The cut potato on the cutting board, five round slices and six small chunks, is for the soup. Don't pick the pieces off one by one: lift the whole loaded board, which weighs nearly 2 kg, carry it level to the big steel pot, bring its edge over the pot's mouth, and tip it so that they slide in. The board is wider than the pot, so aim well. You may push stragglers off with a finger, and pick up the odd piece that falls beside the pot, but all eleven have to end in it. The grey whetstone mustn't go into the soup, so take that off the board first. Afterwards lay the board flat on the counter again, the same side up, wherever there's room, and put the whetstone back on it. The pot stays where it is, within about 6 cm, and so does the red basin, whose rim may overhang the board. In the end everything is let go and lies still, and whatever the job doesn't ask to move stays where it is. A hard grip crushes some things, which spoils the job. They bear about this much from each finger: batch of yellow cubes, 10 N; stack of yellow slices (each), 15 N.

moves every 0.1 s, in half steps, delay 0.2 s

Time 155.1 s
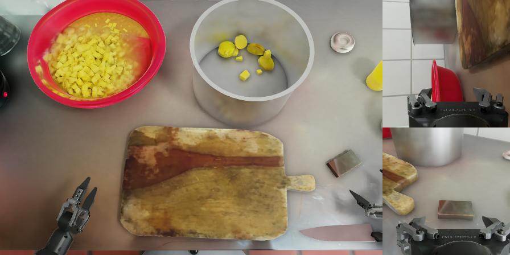C570 R613706289459559570586500551101e625620158 L438694285536515592494599486075e393628141

hold
hold
hold
hold
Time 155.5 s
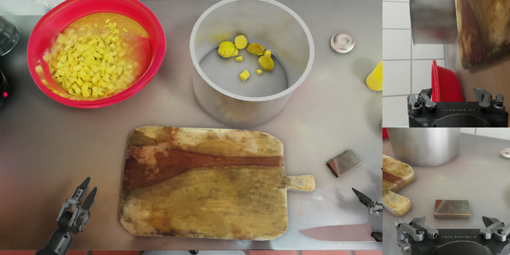C570 R614705290459558570586500550101e626622159 L438694285536515592494599486075e393628141

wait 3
R497504505
R492510512
R484520527
R476528537
R472534541
R472536541
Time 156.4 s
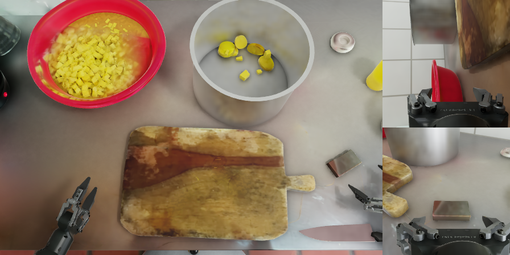C570 R611709295460558571587500550101e628623163 L438694285536515592494599486075e393628141

R476530537
R479524531e517512535
R487516522e511510522
R491510514
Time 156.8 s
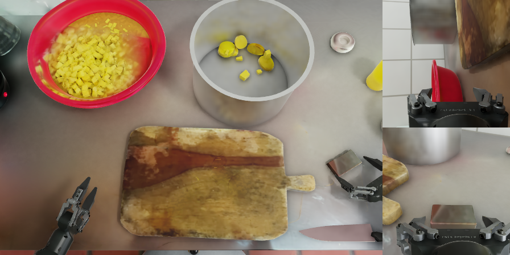C570 R607715302459558570586500550101e633625171 L438694285536515592494599486075e393628141

R497504505500502500466
R498500504500502500466
R497498503500500500474
R497500500500500500485
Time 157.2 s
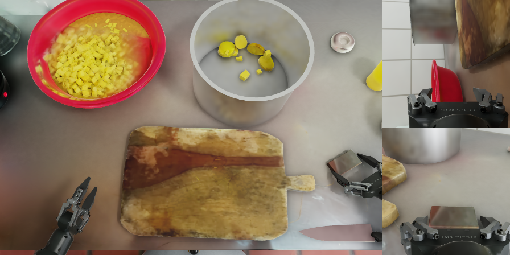C570 R606716303460558571587500550082e634626173 L438694285536515592494599486075e393628141

R497500500500500500485
R497498500500500500485
R498498501
hold
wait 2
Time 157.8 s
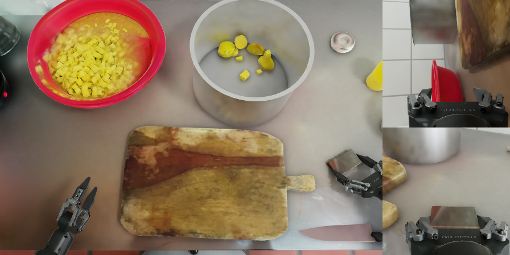C570 R606716303460558571587500550083e634626172 L438694285536515592494599486075e393628141

R500486500
R500470500
R486442499501496502490
R473420497501492502490
R438440490503486500490
R409470484502482499490
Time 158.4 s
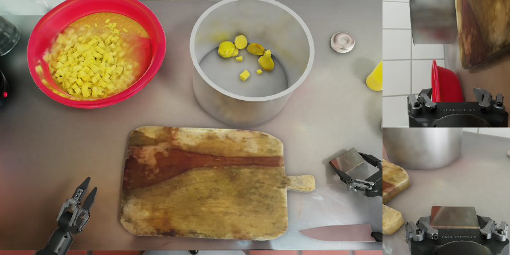C570 R602705303457558569585500553083e632625169 L438694285536515592494599486075e393628141

R391494476498480501490
R390496477501480502490
R388500475500480500490
R387498477498478501490
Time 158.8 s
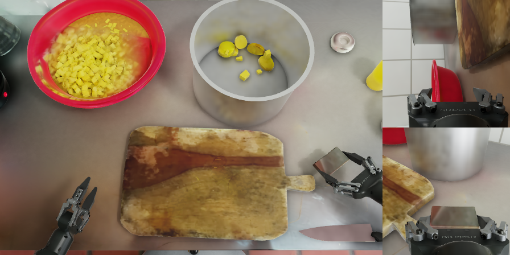C570 R583703299449558563578499563083e632624170 L438694285536515592494599486075e393628141

R387498477498478501490
R388500475500480500490
R388500473501480502490
R390498471500480503490
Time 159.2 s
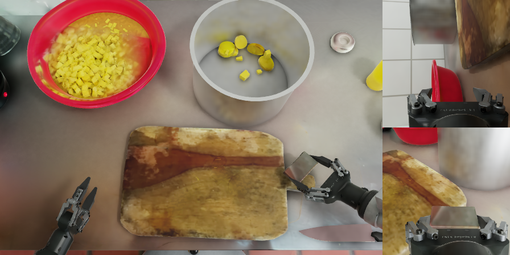C570 R561703295441558556568499573083e635623176 L438694285536515592494599486075e393628141

R405504477498486501490
R415510481498492501490
R443524486
R464532489
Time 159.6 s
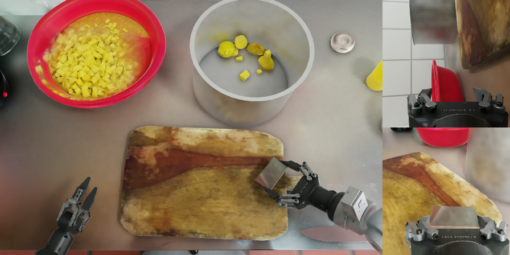C570 R546705292437559552563500577083e639622184 L438694285536515592494599486075e393628141

R488532495
R496524495
R500512497
R500506497
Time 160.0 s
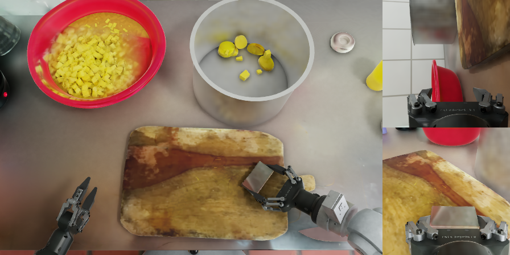C570 R541709291436558551562500578083e641620193 L438694285536515592494599486075e393628141

hold
hold
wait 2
R500500500500500500520
R500500500500500500520
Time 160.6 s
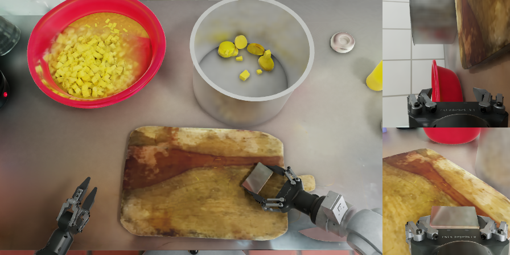C570 R541710290436558550562500578084e641620194 L438694285536515592494599486075e393628141

R500500500500500500516
R500500500500500500505
hold
hold
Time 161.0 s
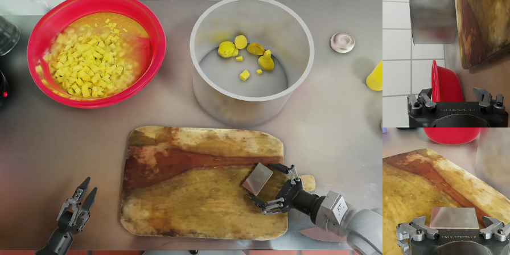C570 R541710290436558551562500578101e641620192 L438694285536515592494599486075e393628141

hold
R505488496
R509474495
R529446491
R545428487
R567426489
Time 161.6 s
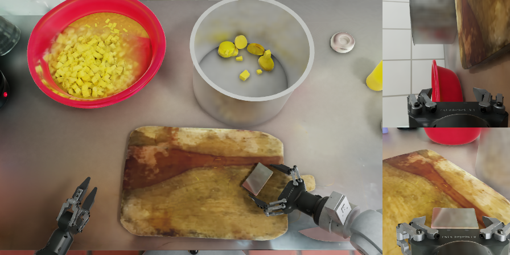C570 R543705288435559549561501579101e638621184 L438694285536515592494599486075e393628141

R576434487
R573450489
R567464492
R546478495
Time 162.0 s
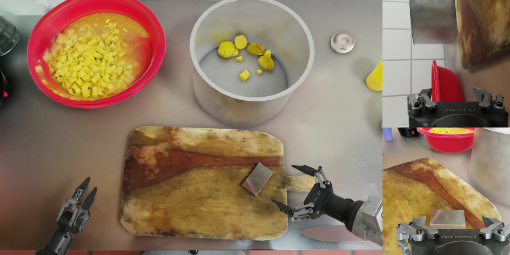C570 R556692285435558550561501579101e630623166 L438694285536515592494599486075e393628141

R533486498
R514494498
R508498501
hold
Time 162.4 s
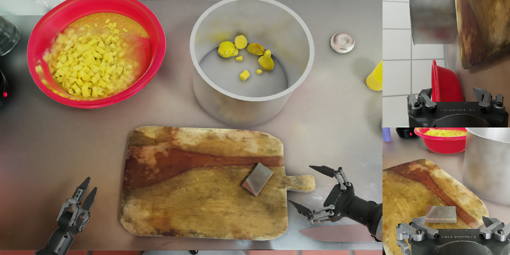C570 R562689284436558550562500578101e627623160 L438694285536515592494599486075e393628141

hold
hold
hold
hold
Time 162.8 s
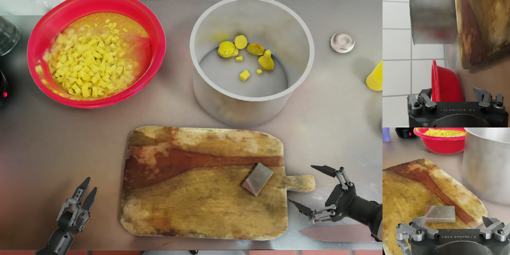C570 R562689284436558550562500578101e626623160 L438694285536515592494599486075e393628141

hold
hold
hold
hold
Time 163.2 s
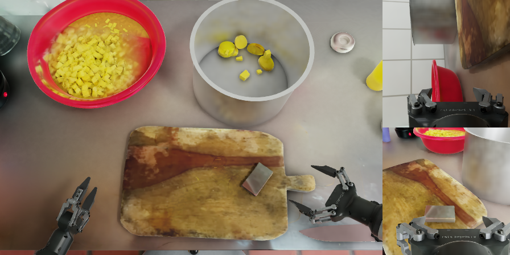C570 R563689284436558551562500578101e626623160 L438694285536515592494599486075e393628141

hold
hold
hold
hold
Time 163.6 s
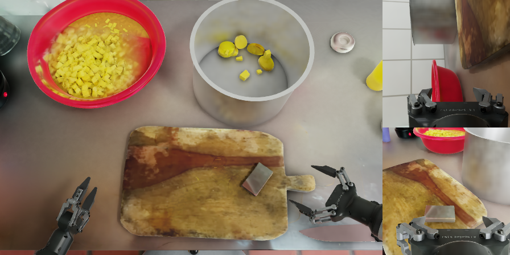C570 R563689284436558551562500578101e626623160 L438694285536515592494599486075e393628141

done
